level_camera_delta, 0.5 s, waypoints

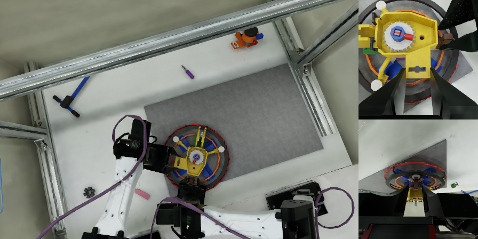R 44 881 -54, 3 97 24, -98 -1 17, 37. L -17 855 16, 44 90 -8, -23 2 -97, 37. Camera 956, 0 98 19, 100 0 0

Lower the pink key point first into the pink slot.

R499471491499501498501 L501499501499499499463
